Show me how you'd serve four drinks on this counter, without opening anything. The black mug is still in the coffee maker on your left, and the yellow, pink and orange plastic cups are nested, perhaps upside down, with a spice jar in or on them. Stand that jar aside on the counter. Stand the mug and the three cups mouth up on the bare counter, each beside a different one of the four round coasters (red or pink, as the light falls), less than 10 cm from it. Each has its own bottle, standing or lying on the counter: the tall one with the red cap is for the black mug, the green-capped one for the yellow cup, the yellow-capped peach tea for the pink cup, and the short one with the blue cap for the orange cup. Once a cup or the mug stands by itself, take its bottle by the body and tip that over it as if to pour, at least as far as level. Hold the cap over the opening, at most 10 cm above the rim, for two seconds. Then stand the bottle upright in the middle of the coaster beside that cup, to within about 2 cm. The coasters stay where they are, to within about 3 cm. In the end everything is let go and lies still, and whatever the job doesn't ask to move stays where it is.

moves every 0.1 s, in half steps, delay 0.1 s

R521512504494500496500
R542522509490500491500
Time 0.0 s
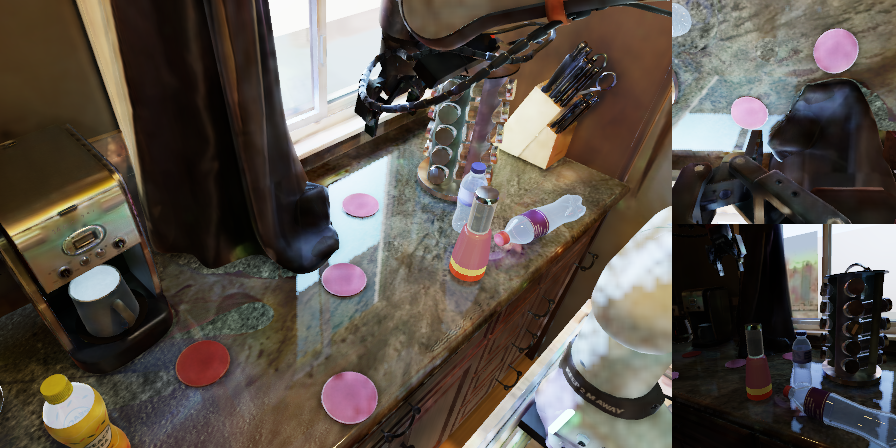C542 R526597418493598518424507435088e618521324

R577540514481500484500
R603550520472498479500
R627560526465498473500
R640566529463496472500
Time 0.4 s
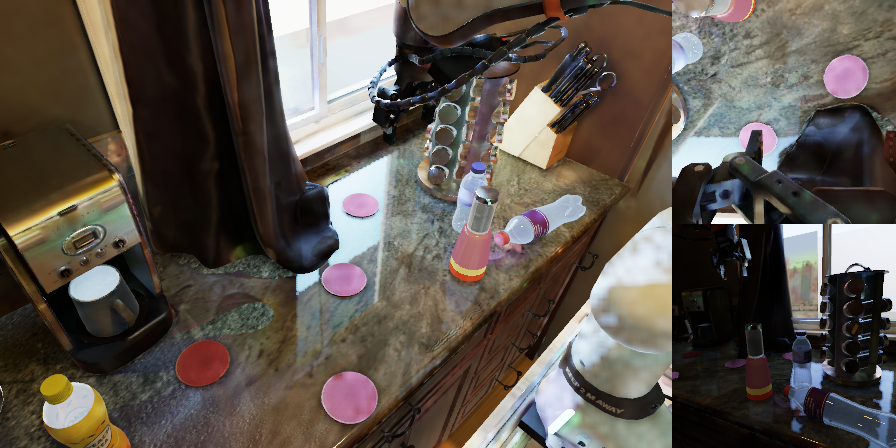C542 R539604419502600506424505435088e617520327

R645568532462496470500
R644566530460494471500
R627556526463494474500
R612544526468494479500
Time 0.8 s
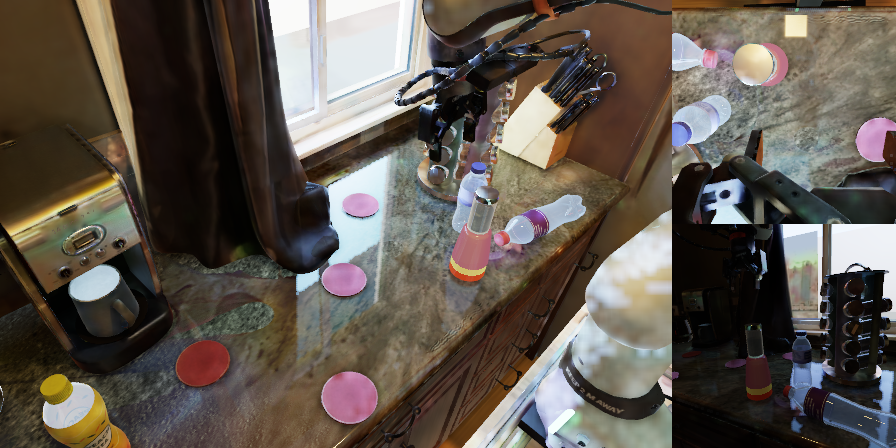C542 R558614422513598489425503434088e614519333

R584528522475494482500
R567516520481494486500
R541504516487496490500
R524494512493496492500
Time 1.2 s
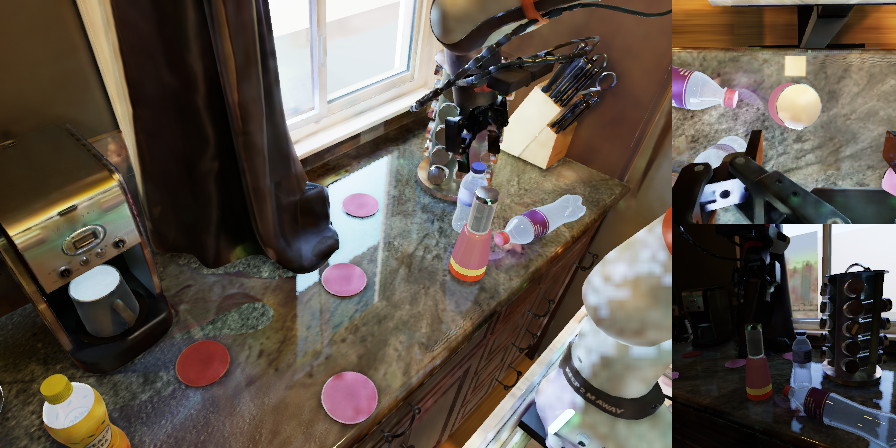C542 R570621424521595477426500433088e610518339

R515488509496496495500
R512486508497496497500
R511486506
R511486506
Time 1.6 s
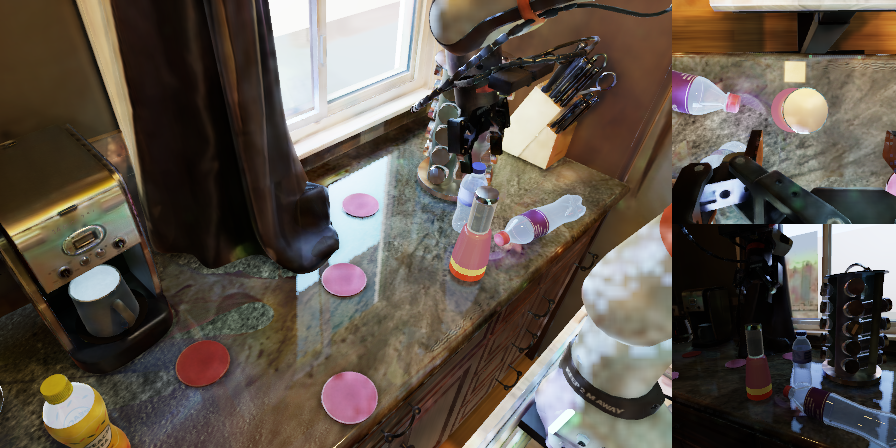C542 R572621425522594475426500433088e609518341

R509490507
R505494507
R502498504
hold
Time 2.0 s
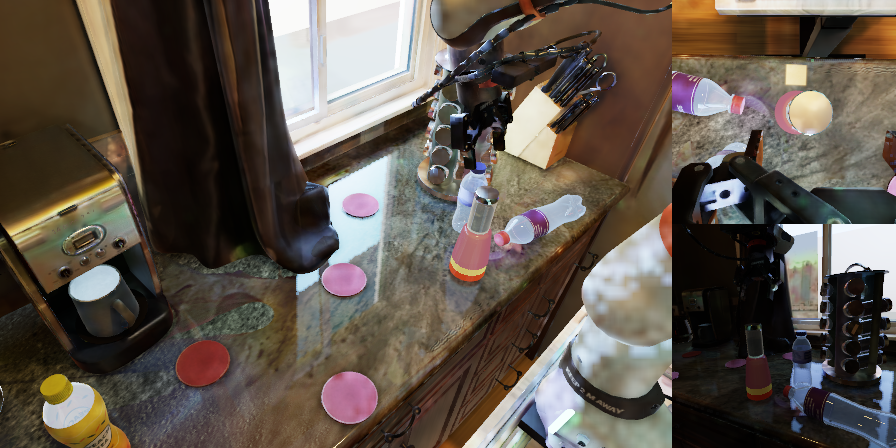C542 R573620425523594475427500432088e609518341

hold
hold
hold
hold
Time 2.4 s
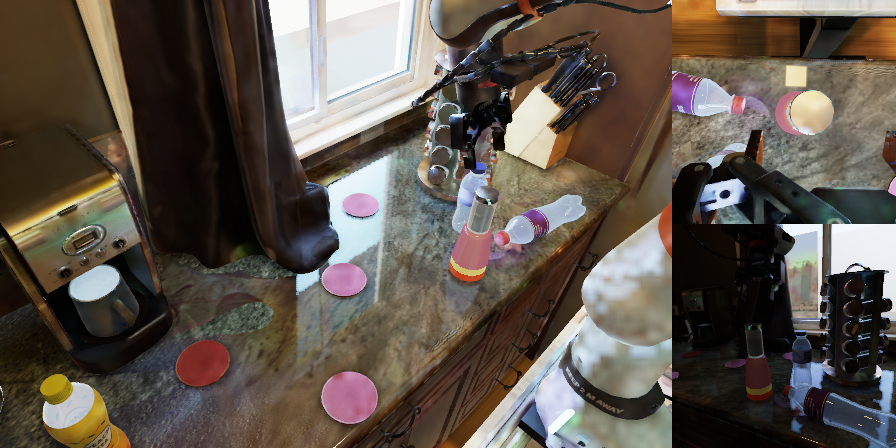C542 R573620426523594474427500432088e609518342

hold
R506520493502502499478
R513542488502502499478
R520570481502504499480
R523592478503506501490
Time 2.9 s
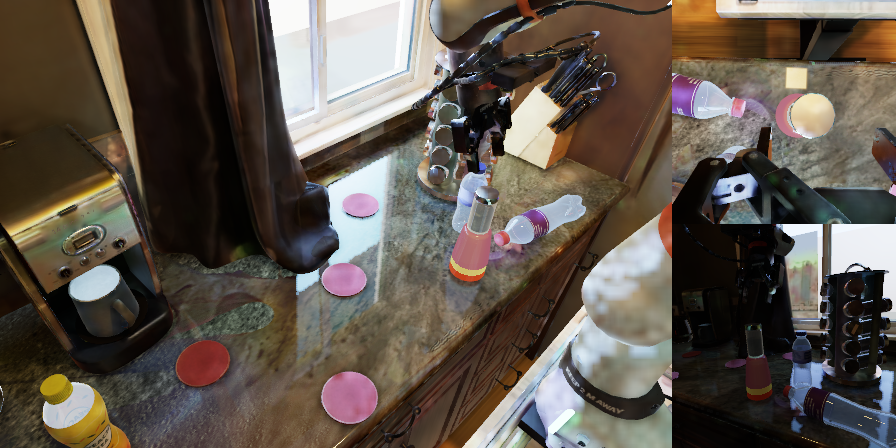C542 R574622425524594474427500432071e609518342

R521586478503506501500
R517574482504506500500
R510554487505506502500
R505540491507506501500
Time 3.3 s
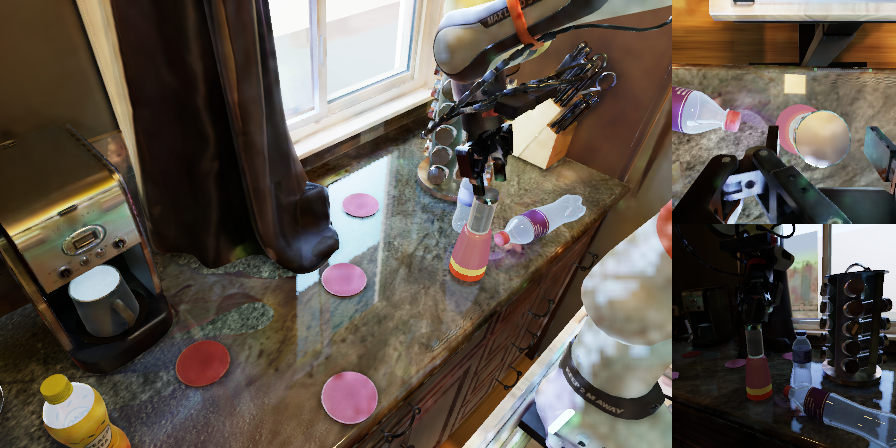C542 R577633422524593472426499432066e608518344

R504526494507506501500
R501518497507506501500
R502514499507506501500
R500512500507506501500
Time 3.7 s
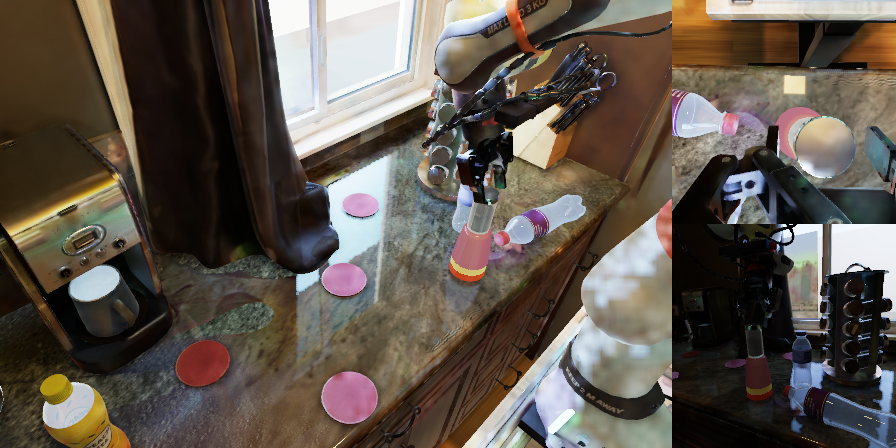C542 R577635421524593472426499432066e608518344

R502512499507506501500
R502512499507506501500
R501510497504504500500
R500504496
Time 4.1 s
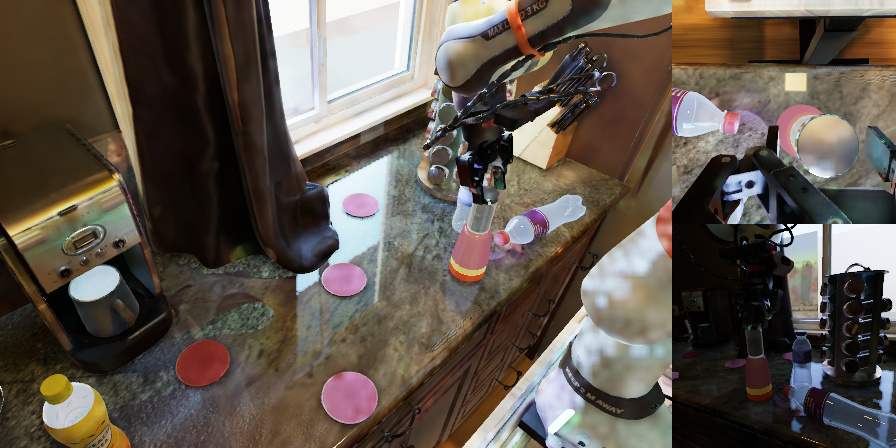C542 R577637422523594473425500434066e608518344

hold
hold
R499496498
hold
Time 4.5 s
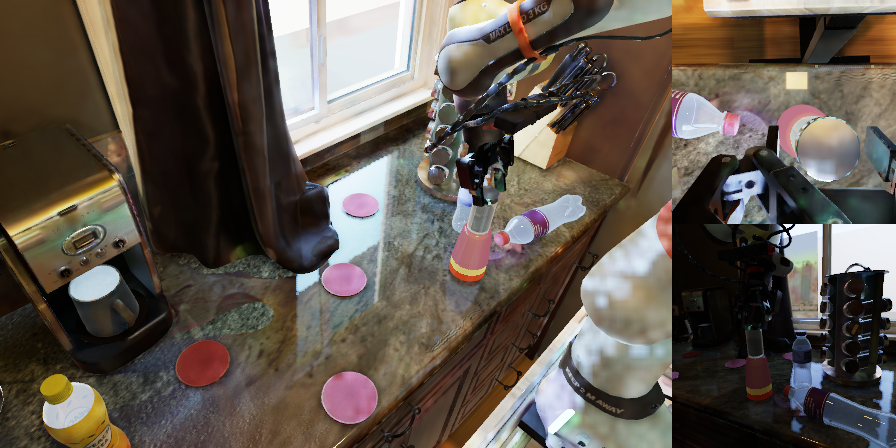C542 R577637421523594474425500434066e609518343

hold
hold
hold
hold
R500500500500500500460
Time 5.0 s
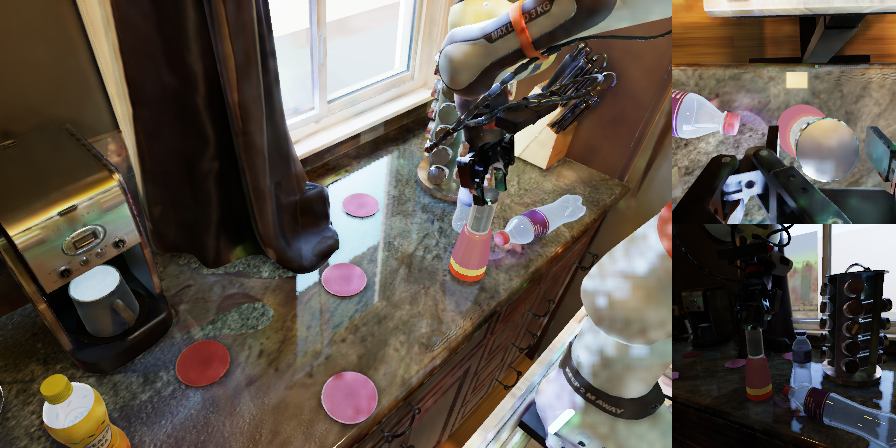C542 R577636421523594474425500434066e609518343

R500500500500500500460
R500500500500500500460
R500500500500500500460
R500500500500500500460
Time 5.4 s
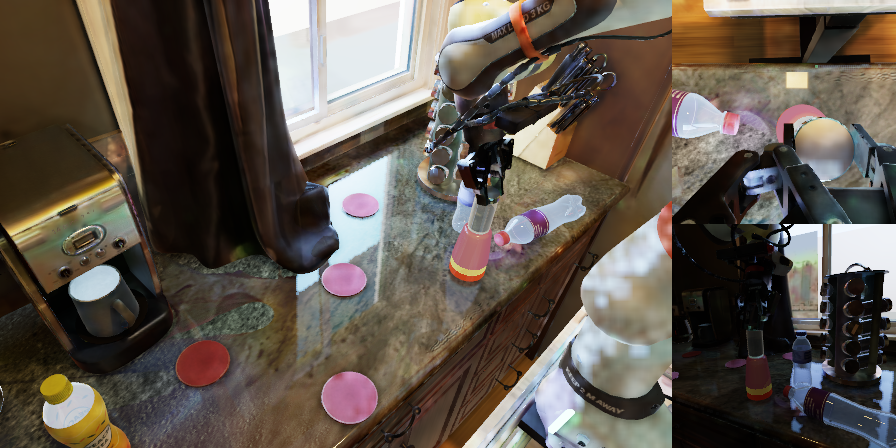C542 R577636421523594474425500434044e609518343

R500500500500500500460
R500474500500500500460
R499448498
R494438481
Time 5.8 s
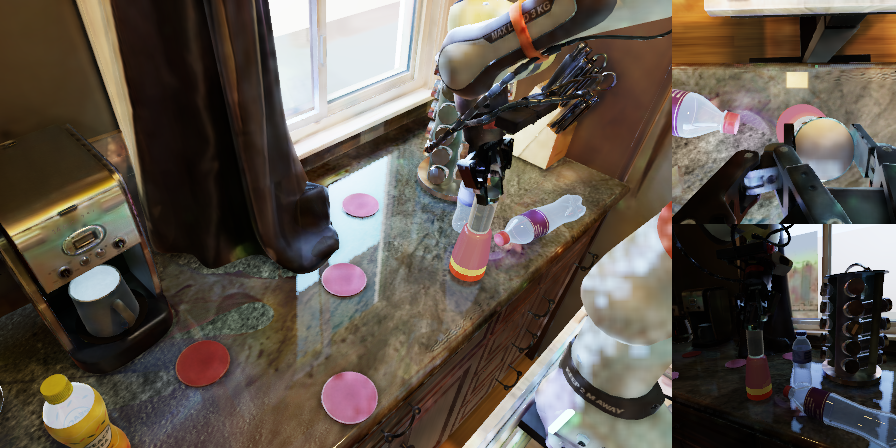C542 R577636421523594475425500434044e609518342

R489434463500498500490
R479462433498496501490
R471492408498494501490
R468548385496494502490
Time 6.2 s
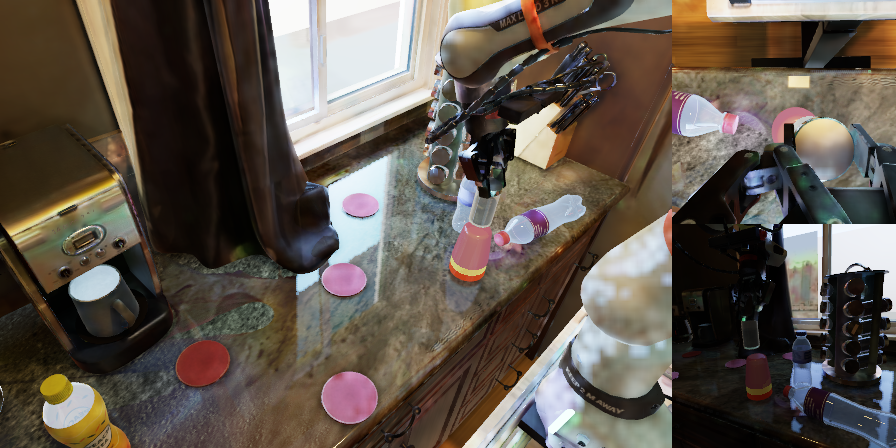C542 R575630416524594477427502432044e612518336

R466588374494494502490
R470624385497494503490
R476644400498496505490
R482636423
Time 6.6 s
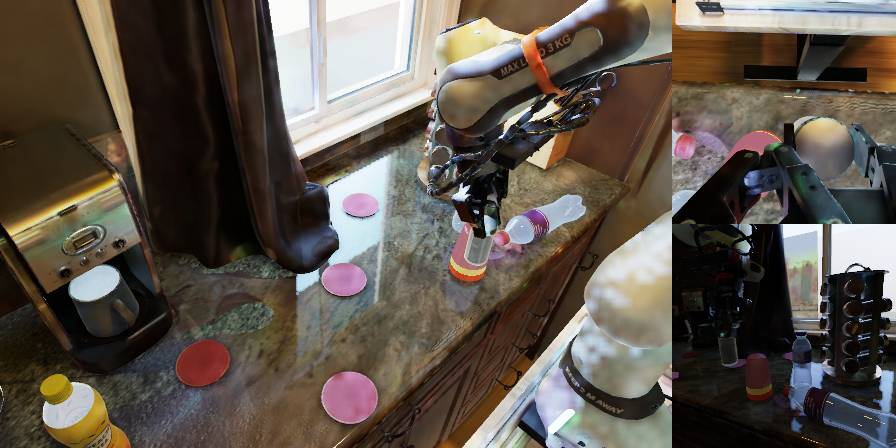C542 R572643401526594477430502429044e614519333

R485622441
R486594467
R484572483
R484550493
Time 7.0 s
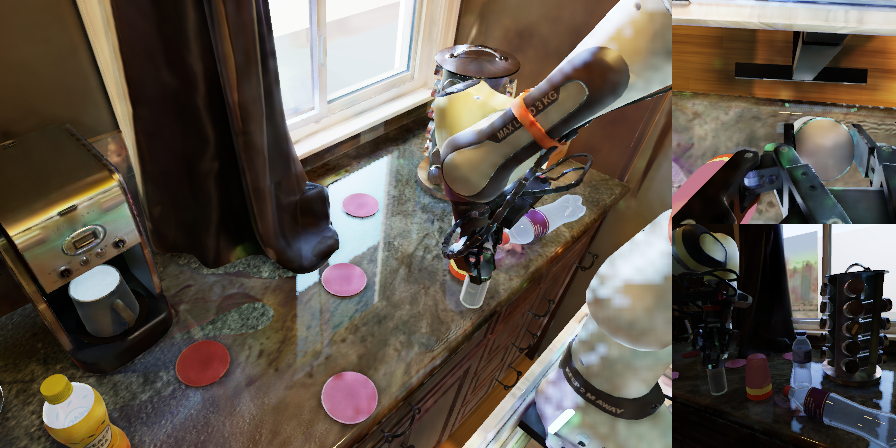C542 R572662392525594478431502428044e610518338

R484536498
R485522500
R487512499
R487504499
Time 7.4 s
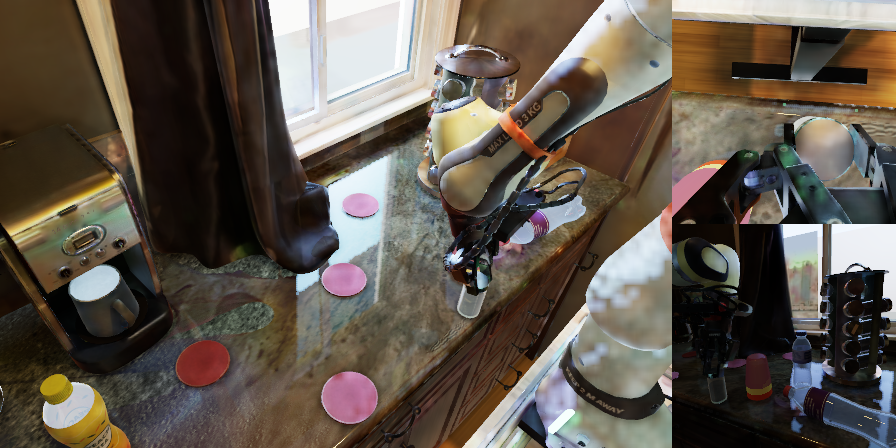C542 R572666392525594477431501428044e606518342

R487502499
R487502499
R487502499
R487502499
R489502500
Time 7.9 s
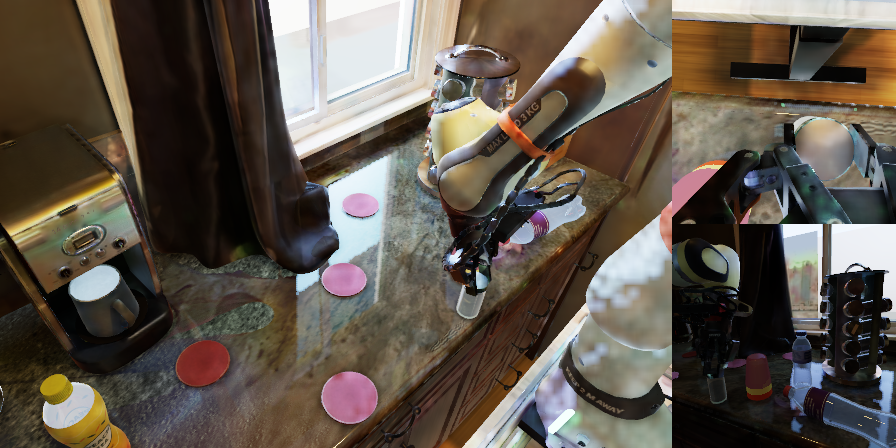C542 R571666392525594477430501429044e606518343

R492502501
hold
hold
hold
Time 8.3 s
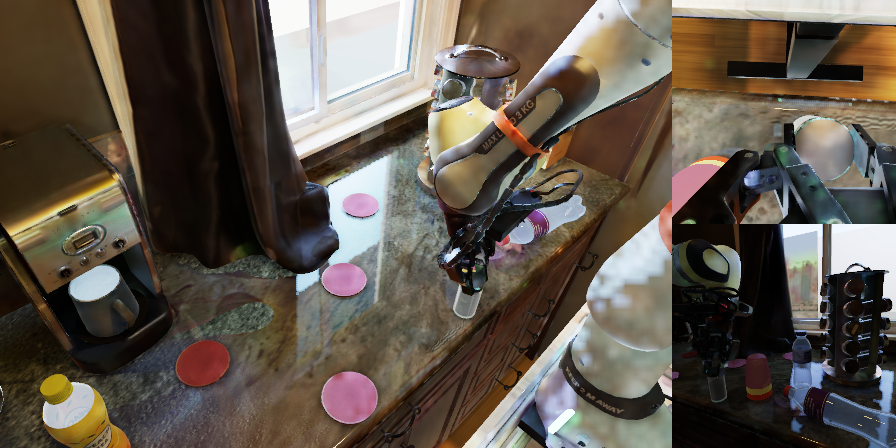C542 R570666393524594476430500429044e605518344

R504502498
R506502498
R505502496
R505502496
R505502496
R505502496
R505502496
R505502496499500498540
R505500496499500498540
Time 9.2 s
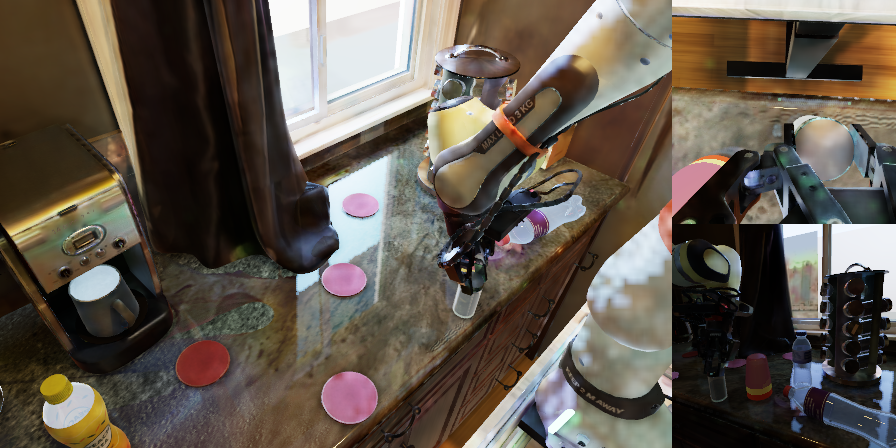C542 R570666393524594476429500429044e605518344

R505500496499500498540
R504500498500500500537
R494472507502500499528
R487448516502500499519
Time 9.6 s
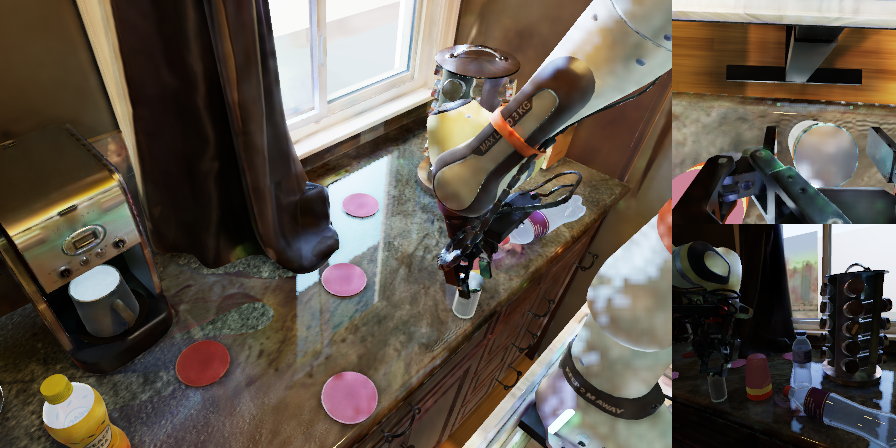C542 R570667392525594475429500429078e605518345

R478426524501484491510
R469412530499470483500
R465420542499446470500
R467434552496428458500
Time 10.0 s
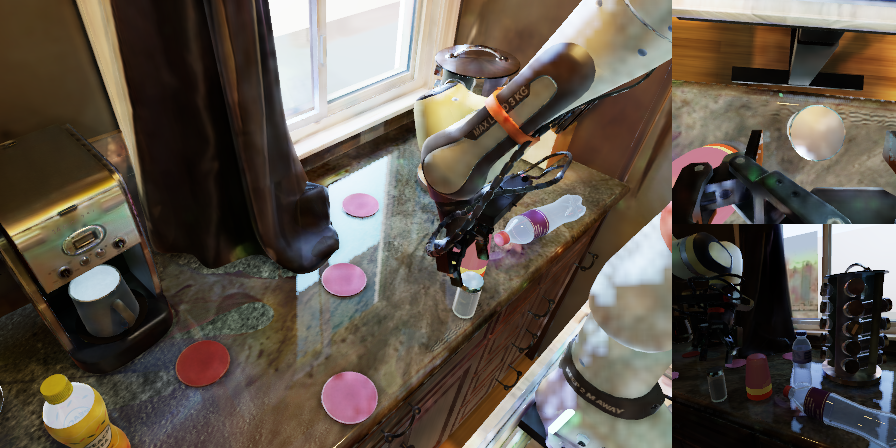C542 R567660394531592476435502424088e604518344

R474462569491418445500
R478486584487412436500
R488512598479416428500
R495528604477420423500
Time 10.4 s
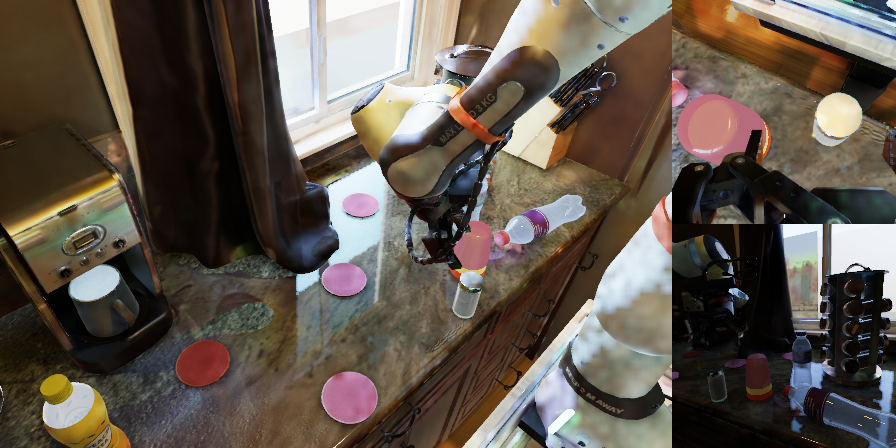C542 R564653402559580493471513405088e594519351

R506538599476434426500
R509540591478446431500
R507532575482460445500
R504520563486468456500
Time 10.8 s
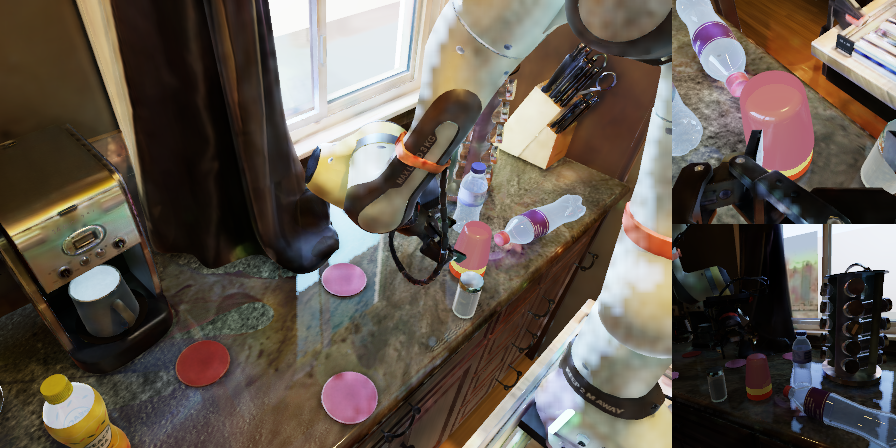C542 R567660415585552511509505401088e574529368

R497504546491480473500
R494492533494486485500
R493482525497492493500
R493478520498492494500
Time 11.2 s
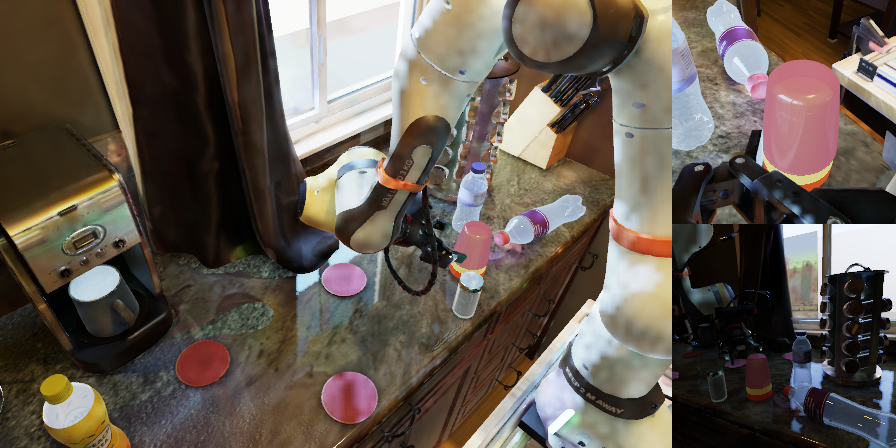C542 R567663418589543514516501401088e566535375

R494478518498494496500
R495480515498494496500
R496484512
R499488507
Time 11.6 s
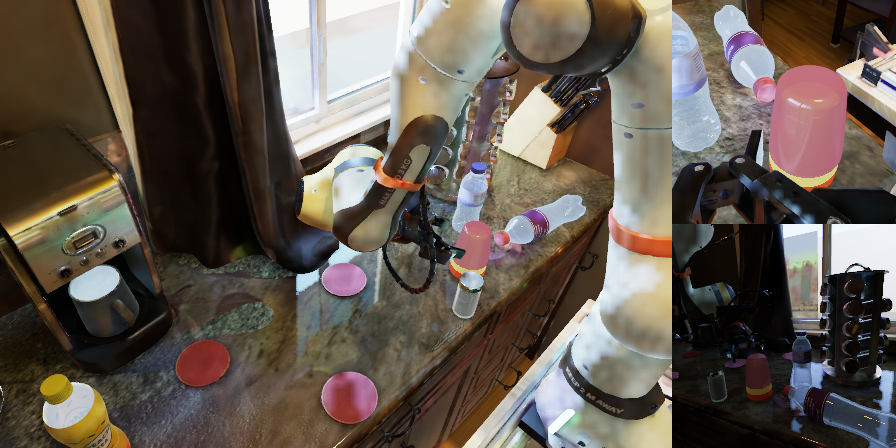C542 R567661420589542516518500402088e566535375

R499492503
R500496500
hold
hold
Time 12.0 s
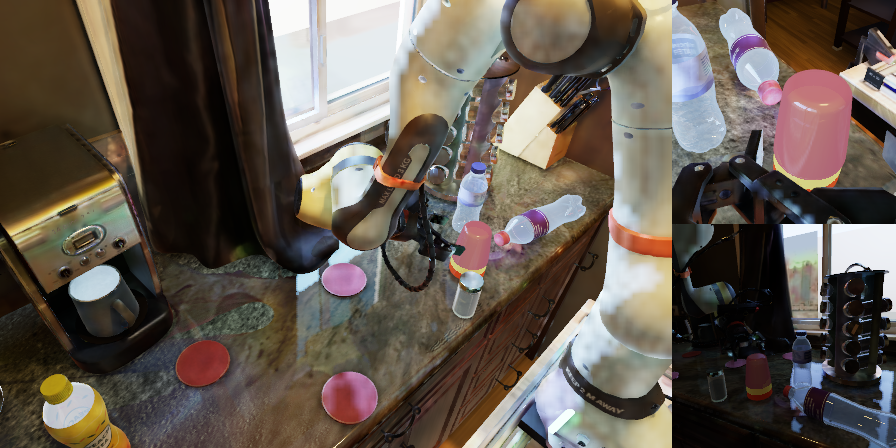C542 R566660421589542517518500402088e566535375

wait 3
R504500498
R504500498
R504502498
R504502498
R529516503498506501500
R555532508499510503500
R569540511499512503500
R570546512500514504500
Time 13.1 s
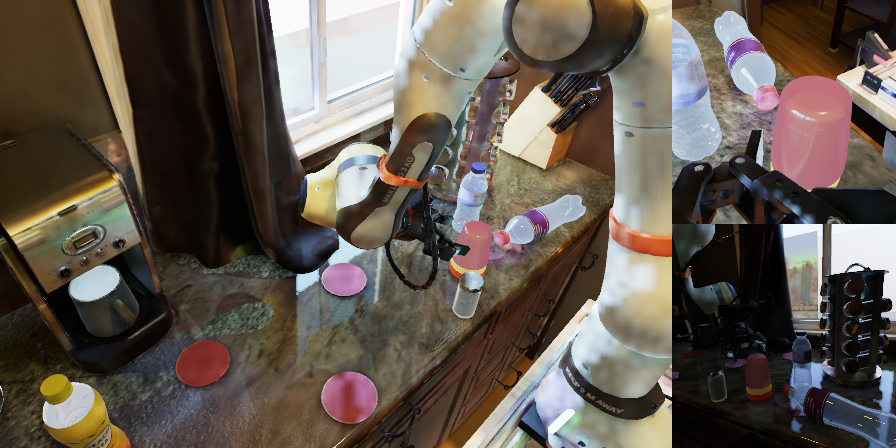C542 R570661421590541514516499401088e567535375

R554540510502512504500
R535534507503508503500
R515528505503504503500
R503524503
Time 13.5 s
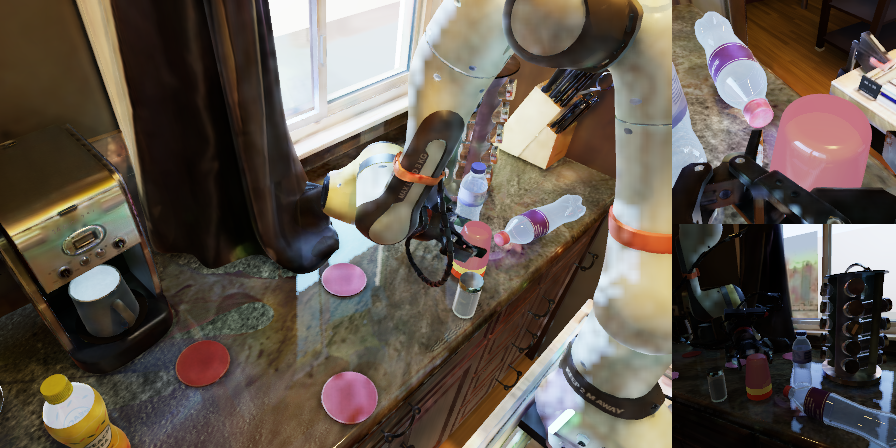C542 R579664422591541508510498401088e569535378

R497522503
R497522503506500504500
R497522503506500504500
R497520503
R499516503
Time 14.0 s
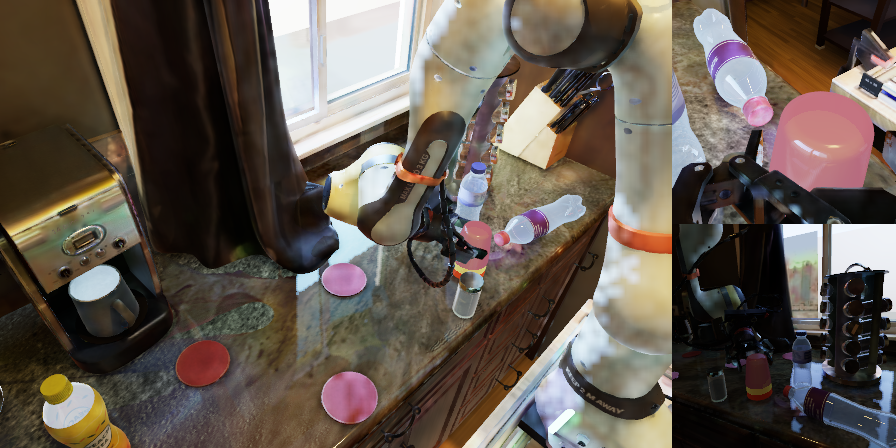C542 R580665422590542509510498401088e569535378

R499512503
R499506503
hold
hold
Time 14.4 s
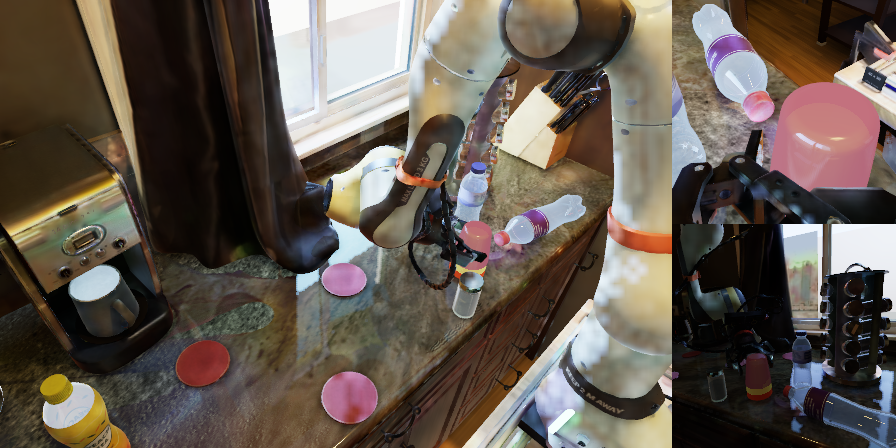C542 R580667423590542509510500401088e569536379

hold
hold
hold
hold
R499498503498502501460
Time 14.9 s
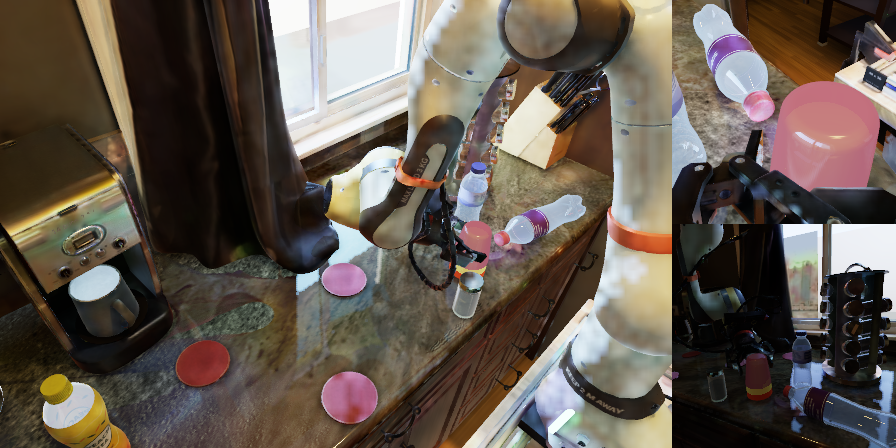C542 R580667423590542509510500401088e568536379

R498498501498500501460
R498498501498500501460
R500498500497500499460
R500498500497500499460
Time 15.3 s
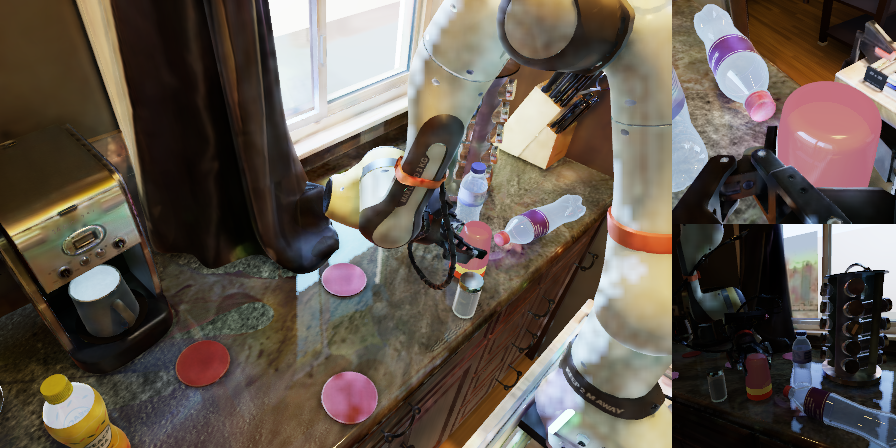C542 R579667423590543509510501401067e568536379

R500498500497500499460
R498470501497492499460
R499440503497482499490
R499394503497476499490
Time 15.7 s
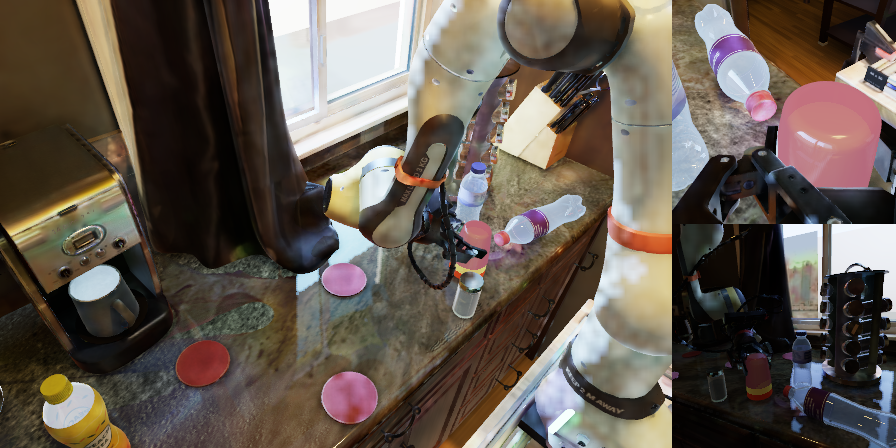C542 R579666423590543510511500401067e569535378

R505358496499474498490
R498358496514480507490
R490376497527486519490
R474408506551496540490
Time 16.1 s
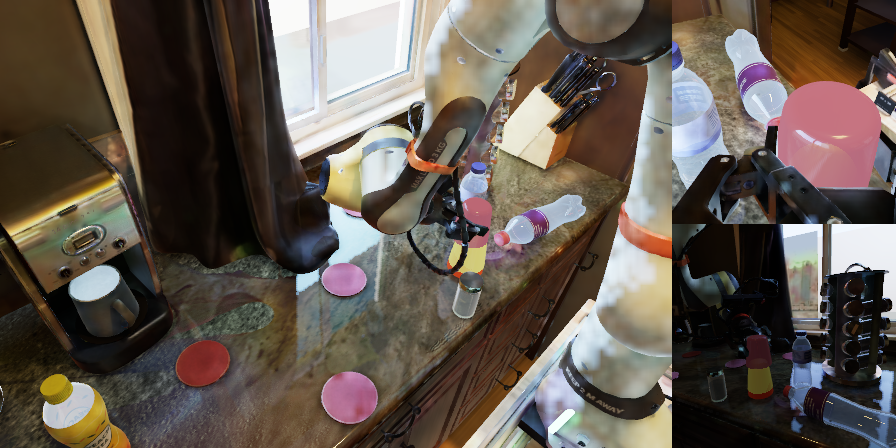C542 R576651426588544520520503402067e576528369

R460436512570506556490
R443480515584516574490
R435512516588524583490
R433540510585530591490
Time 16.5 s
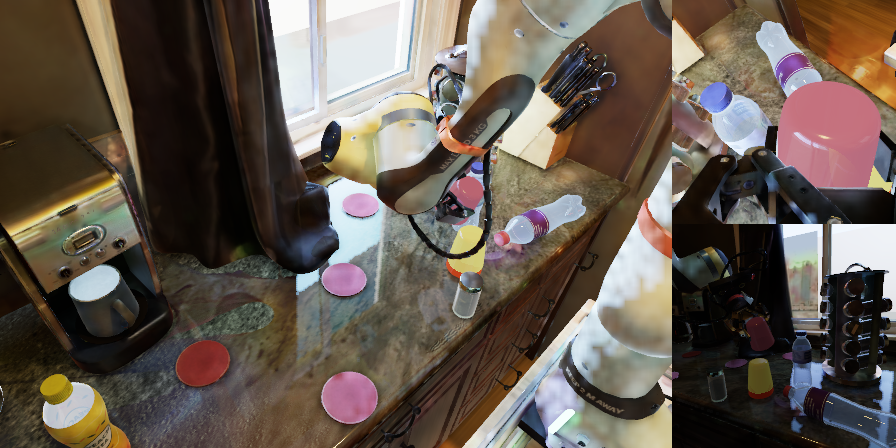C542 R568643430574558534510540409067e588521357

R432558508577534594490
R437566504567538596490
R441570503556538596490
R447566498545540594490
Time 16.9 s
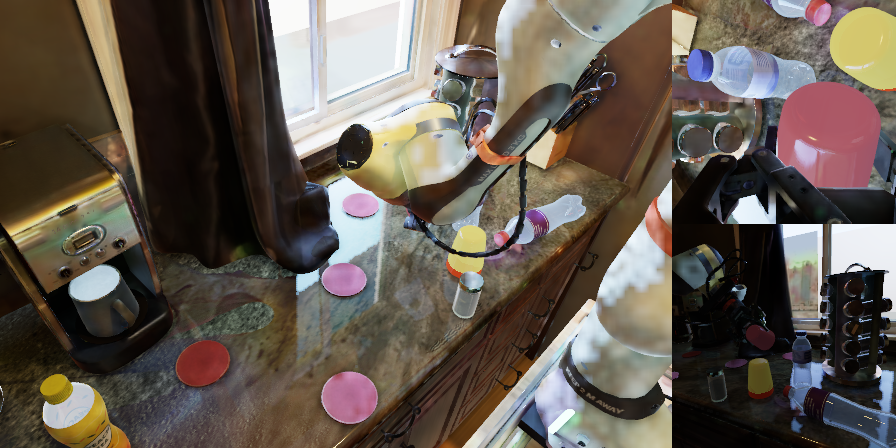C542 R553652433545572552465568436067e593519353

R452564494535542591490
R456560488523542588490
R458562482514542587490
R465558473504542583490
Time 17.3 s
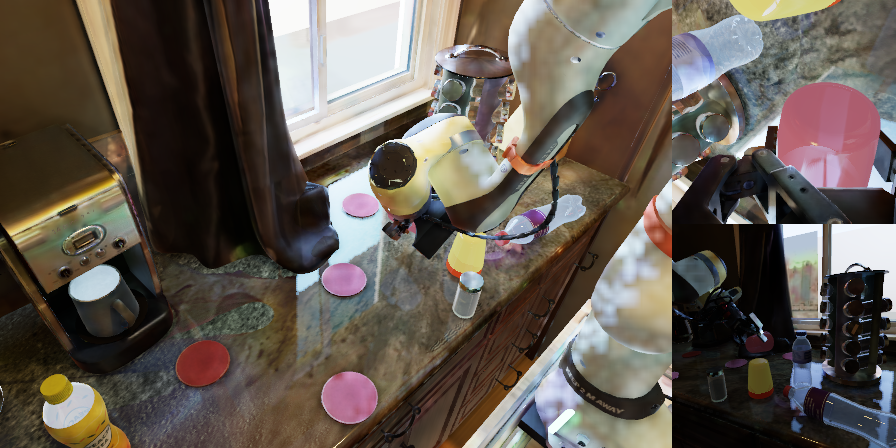C542 R545660433522578559430555455067e593519355

R472556464496542580490
R480552456488540572490
R487548451484538567490
R494548453484532552490
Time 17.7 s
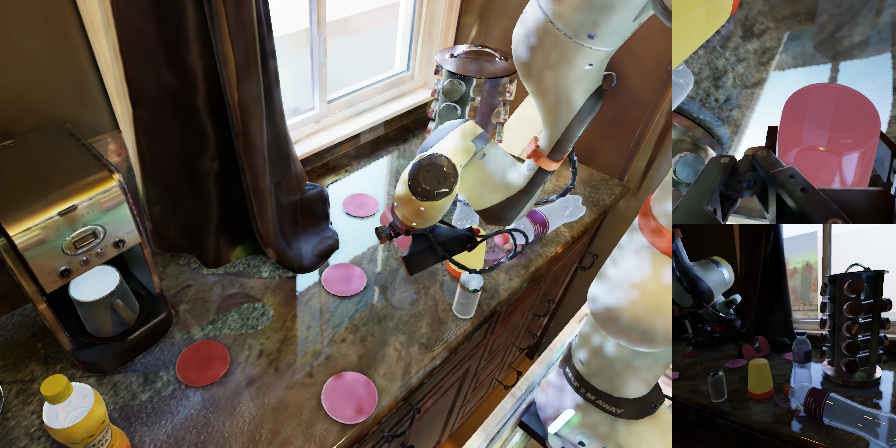C542 R540667429500582557407521470067e592520359

R500550459484526539490
R503558471488516522490
R505568481491508510490
R500562489493504505490
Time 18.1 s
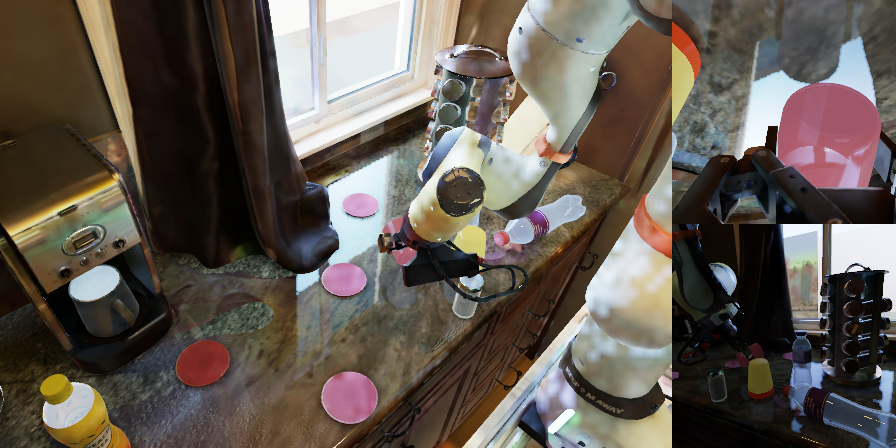C542 R540674424491584553402501480067e589522363

R496552495494504502490
R494536500
R492522501
R491512499
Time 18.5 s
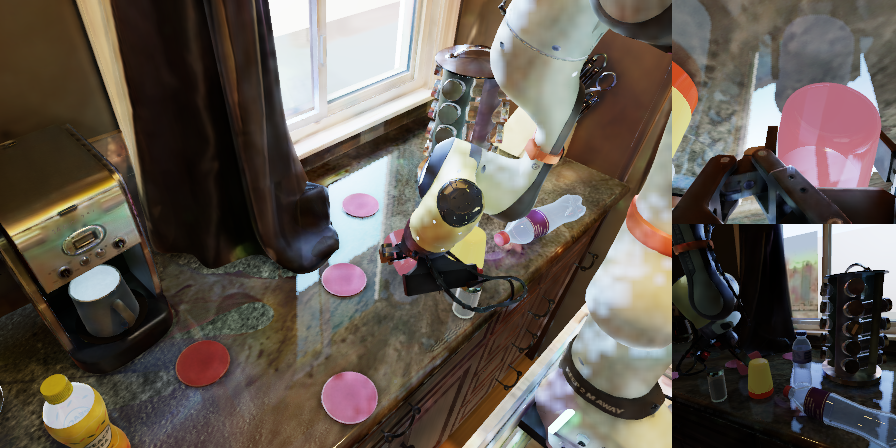C542 R541679423491586551402501481067e586524368

R493506499
R495506498
R497504497
R499504498
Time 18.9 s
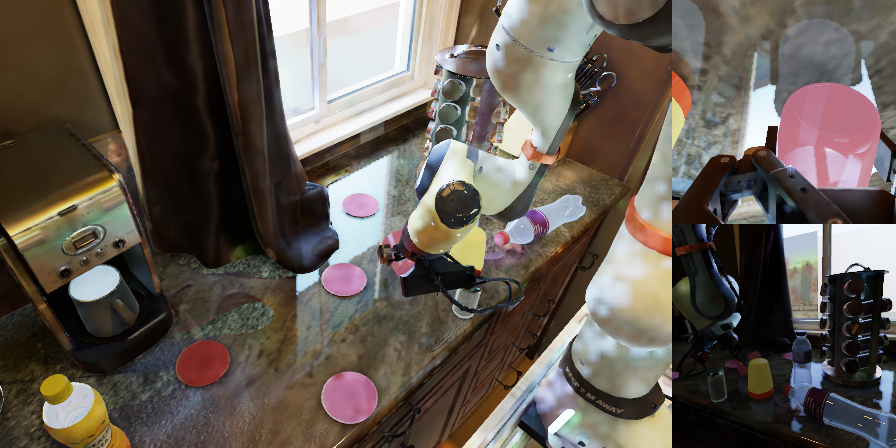C542 R540680423491586551402500481067e585525369

hold
hold
hold
hold
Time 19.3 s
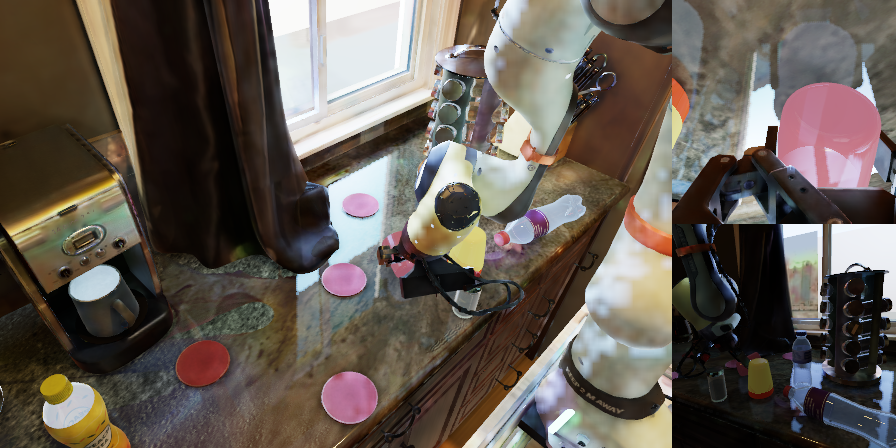C542 R540680423491585551402500482067e585525369

hold
hold
hold
R500500500500500500521
R500500500500500500521
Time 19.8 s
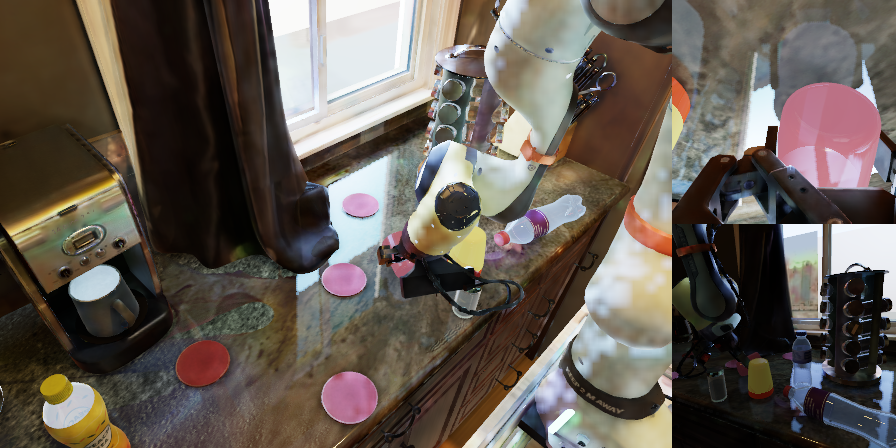C542 R540680423491585551402500482067e585525369

R500500500500500500521
R500500500500500500515
R502476484499500498506
R505452470
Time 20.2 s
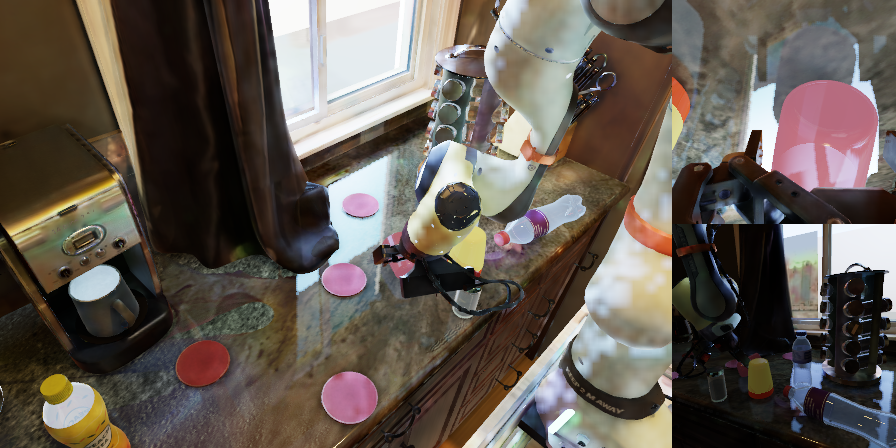C542 R540680423491585551402500482088e586524368

R505436464498502494500
R507424458498502494500
R499430481497504488500
R493442503496508484500
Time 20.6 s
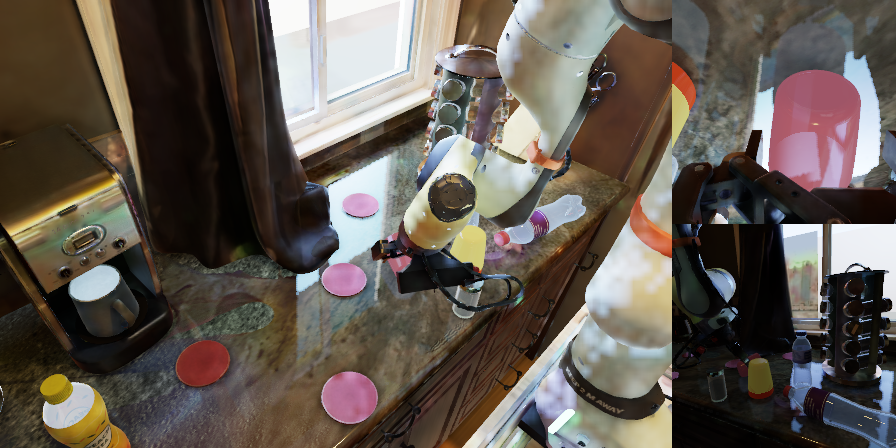C542 R539673421495586550401503485088e589522363

R489456522490510476500
R491468532485512469500
R488478535476512467500
R485484537467512466500
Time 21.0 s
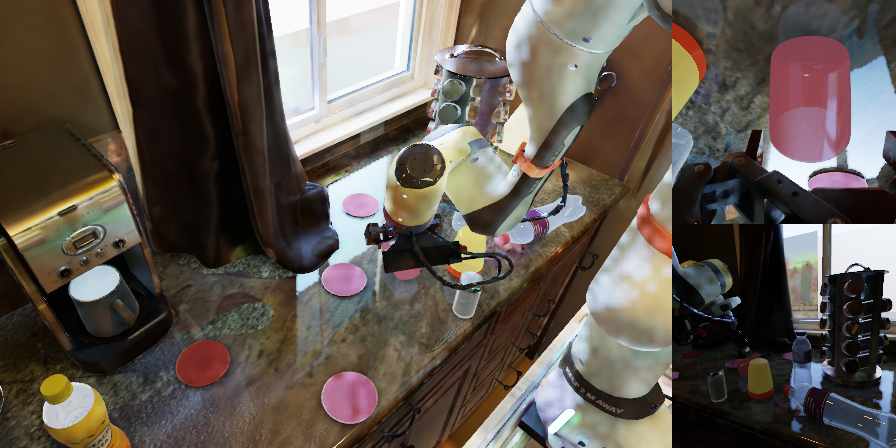C542 R537667426510589545401514493088e590521359

R482494535453512470500
R482502535441512472500
R484510535421510481500
R484516535406510487500
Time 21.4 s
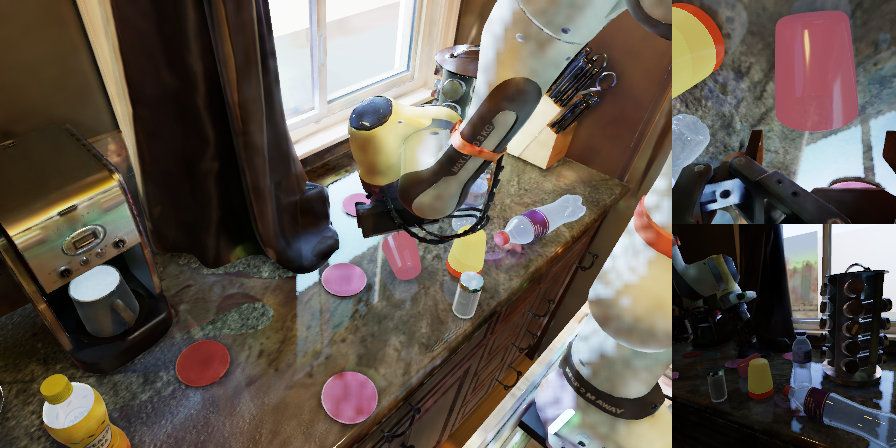C542 R536665431524594524403525497088e587522363

R487518538393504503500
R488520539388500516500
R488522533396496525500
R485522528405494532500
